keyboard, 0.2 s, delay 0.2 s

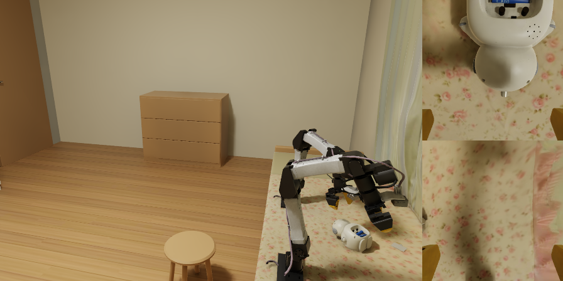R 600 588 931, 47 88 -11, -24 0 -97, 94. L 642 742 1322, 17 96 -22, -86 4 -50, 94. Camera 900, 0 30 95, 100 0 0

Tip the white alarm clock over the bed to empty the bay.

L> d1 f6 s2
